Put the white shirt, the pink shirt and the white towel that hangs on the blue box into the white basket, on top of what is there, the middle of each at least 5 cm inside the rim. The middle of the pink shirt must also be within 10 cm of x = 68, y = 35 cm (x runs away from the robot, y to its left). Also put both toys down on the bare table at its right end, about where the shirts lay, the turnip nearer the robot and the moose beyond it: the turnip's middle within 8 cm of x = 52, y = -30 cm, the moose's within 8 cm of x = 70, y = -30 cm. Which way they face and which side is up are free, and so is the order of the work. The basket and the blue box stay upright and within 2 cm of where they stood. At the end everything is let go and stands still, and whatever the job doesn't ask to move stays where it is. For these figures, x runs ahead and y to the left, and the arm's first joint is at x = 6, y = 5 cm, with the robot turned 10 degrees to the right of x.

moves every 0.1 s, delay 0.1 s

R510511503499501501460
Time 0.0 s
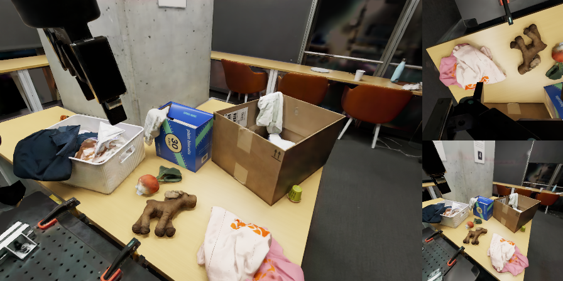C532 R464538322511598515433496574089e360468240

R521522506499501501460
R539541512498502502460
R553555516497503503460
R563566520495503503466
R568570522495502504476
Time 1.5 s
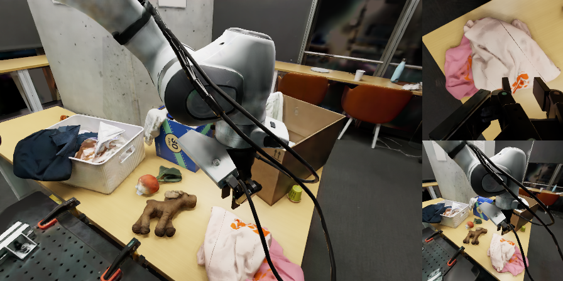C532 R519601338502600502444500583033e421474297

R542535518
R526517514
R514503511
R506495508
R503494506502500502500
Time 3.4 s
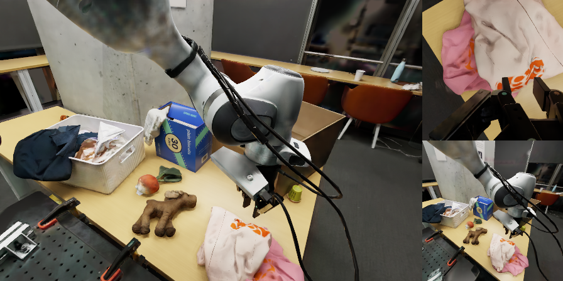C532 R531613343499600500444499583033e435489307

R510562505500497498500
R511566504500498498500
R511563504501498497500
R510548504501499497500
R510534504
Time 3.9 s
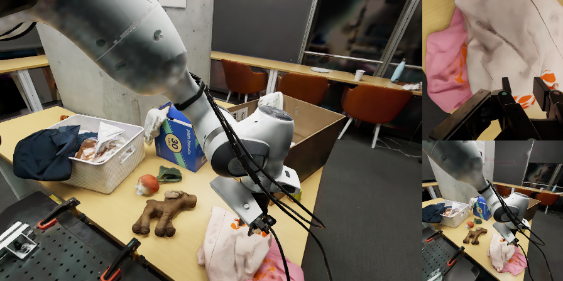C532 R531634343497600499442499582033e442499310

R509523504
R508517504
R507515503
R506516502
R505513502
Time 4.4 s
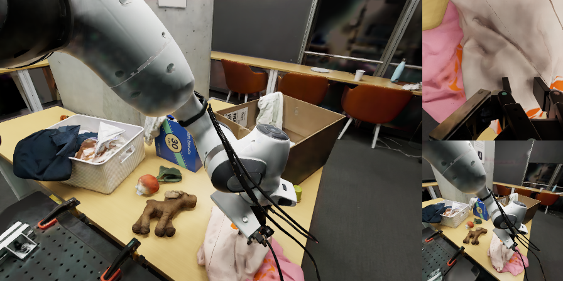C532 R532643344498600499442499582033e445506311

R505511502
R504510502
R504510502
R503510502
R503509502
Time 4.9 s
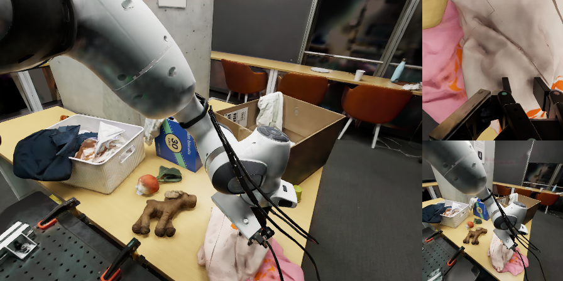C532 R533644344498600500442499582033e445506311

R503509502
R502508502
R502508502
R502508501
R502508501
R502508501
R502508501
R502508501
R502508501
R502508501
R502508501
R502508501500499499467
R502508501500499499467
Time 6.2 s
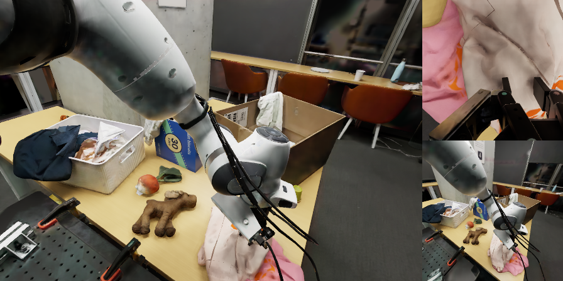C532 R533644344499600500442499582032e446507311

R501508501500499499469
R501508501500500499479
R502507498500500499489
R503506496500500499491
R503506496500500499491
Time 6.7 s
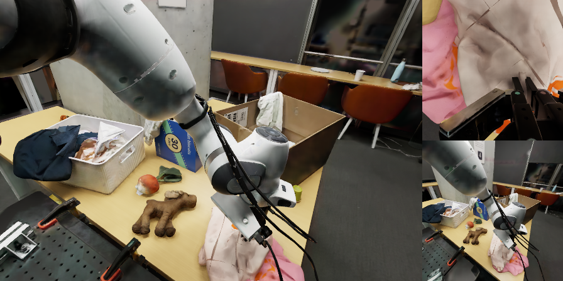C532 R533644345498600500442499581010e446507312

R503506496499500499491
R503506496
R503506496
R503506496
R503506496
R502505496
R502505496
R502505496
R502505496
R502505496
R502505496
R502505496
R502505496
R502505496
R502505496
R502505496
R502505496
R502505496
R501496497
R499486497
R492466500
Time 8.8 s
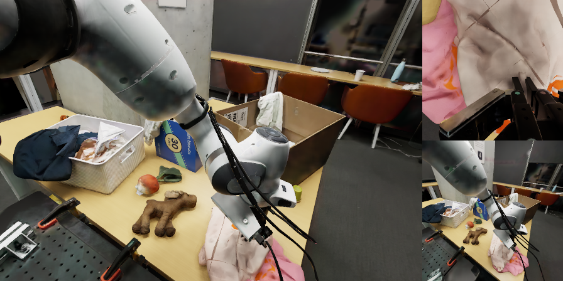C532 R533644345498600501442498581010e445506311

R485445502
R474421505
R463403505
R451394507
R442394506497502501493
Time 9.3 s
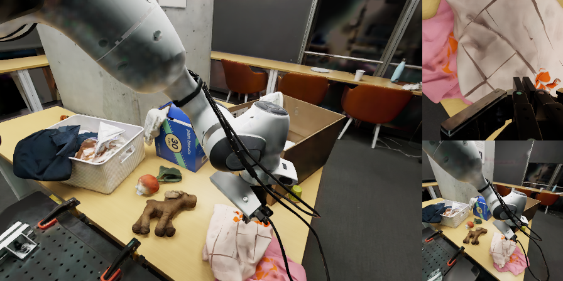C532 R532627351500600503440498580004e439497310

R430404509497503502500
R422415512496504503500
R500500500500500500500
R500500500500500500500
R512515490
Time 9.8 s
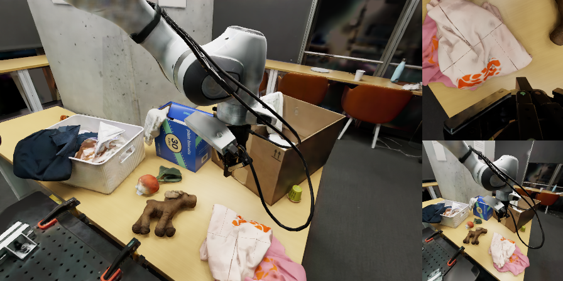C532 R517599361499600504440496580000e424479306

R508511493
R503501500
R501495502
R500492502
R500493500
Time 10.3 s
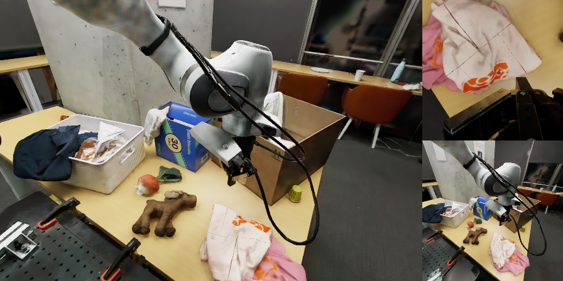C532 R519604359499600503440497580000e427482307

R499494499
R498495498
R497496498
R497496498
R497498497
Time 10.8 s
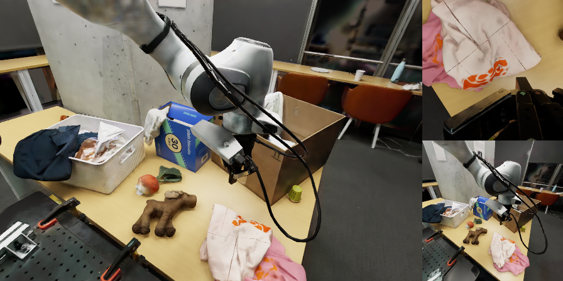C532 R520603359500600504440497580000e427482307

R496499497
R496500497
R497501497
R498501498
hold
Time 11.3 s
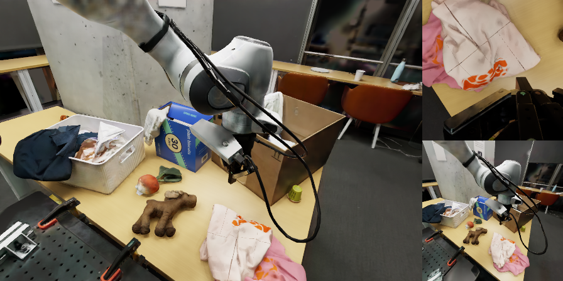C532 R519603359499600504440497580000e427481306

hold
hold
hold
R507511496499500500533
R514522492499500500533
R525542485498501499531
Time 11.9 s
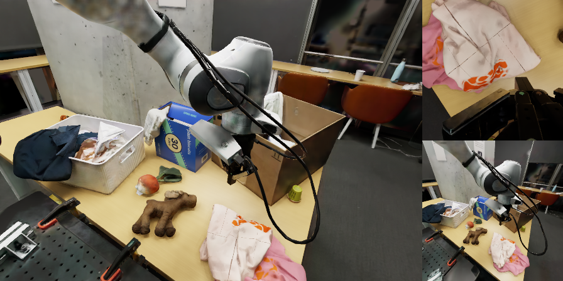C532 R519603358499600503440497580007e427482306

R536559481498500499522
R545571480498499499513
R550577482
R545574490
R537569497500498499500
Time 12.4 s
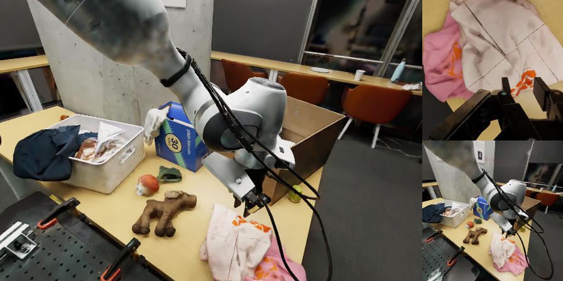C532 R529622347499600500442499582034e436491309

R526556505
R519544510
R514533512
R512527511
R511525509
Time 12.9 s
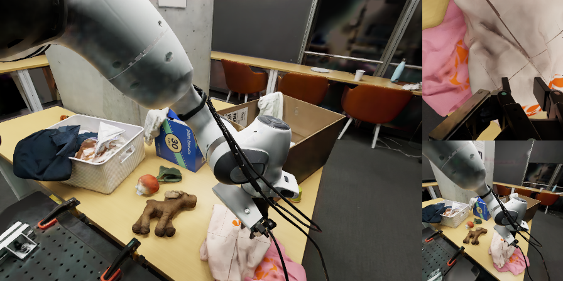C532 R534639346499600499443500582034e444504311

R510525507
R510521507
R509516507
R508514507
R507512507
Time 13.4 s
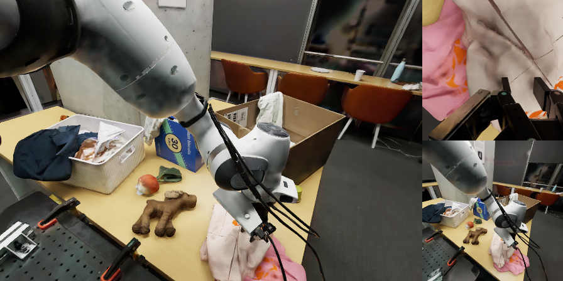C532 R535643346499600499443501582034e446507312

R507512507
R507512507
R507512507
R505511505
R502510504
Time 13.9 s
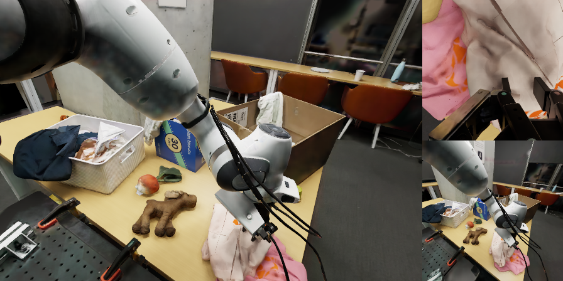C532 R536643347500600500442500581034e446509312

R500510502
R499509502
R499509501
R499509501
R498509501
R498509501
R498509501
R498509501
R498509501
R498509501
R498509501500500500466
R498509501500500500466
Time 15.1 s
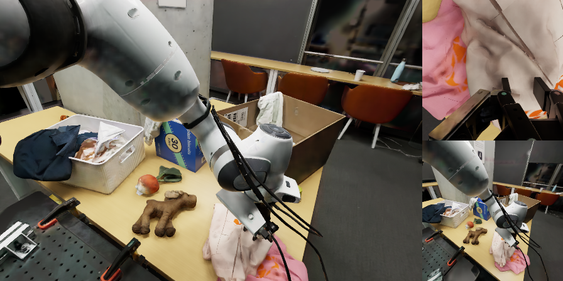C532 R537643347500600500441500581033e447509312

R498509501500500500469
R495510502500499501478
R494510502499499501484
R494510502499499501484
R494510502499499501484
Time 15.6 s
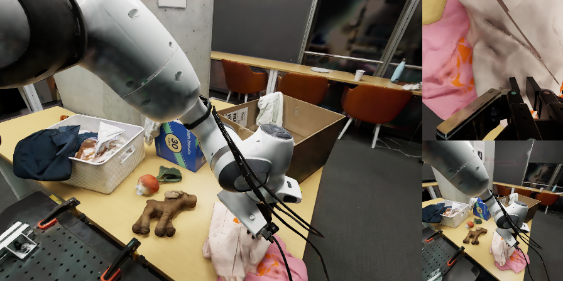C532 R538643347501600501442500581017e447509312

R494510502
R494510502
R494510502
R494510502
R494510502
R494509502
R494509502
R494509502
R494510502
R494509502
R494509502
R494509502
R494509502
R494509502
R494509502
R494509502
R494509502
R495505502
R495501501
R494493501
R494484501
R490470501
R487457500
R481446499
R476440495498500503491
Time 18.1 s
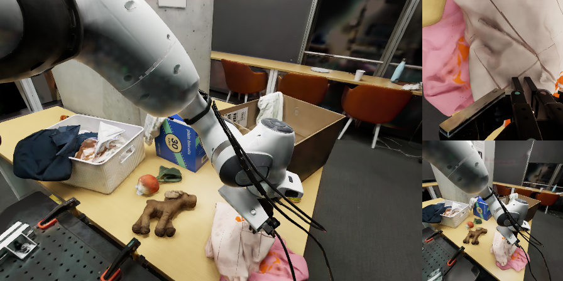C532 R539639349502600502441500581010e446507311

R473437491498500503491
R471437489497500502491
R468438488496500502491
R465439488496500502491
R460434492495501502491
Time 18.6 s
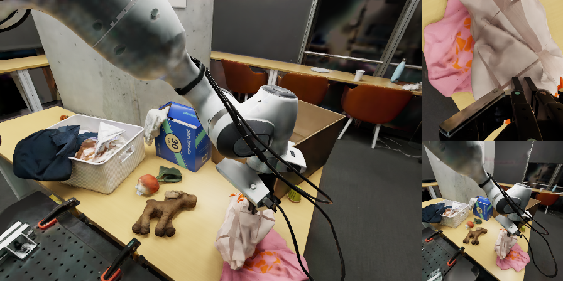C532 R536621352502600504440498580010e439495309

R456429495495502502491
R449428500495502502491
R443429504496502502491
R432436510495503504491
R423442515495504506491
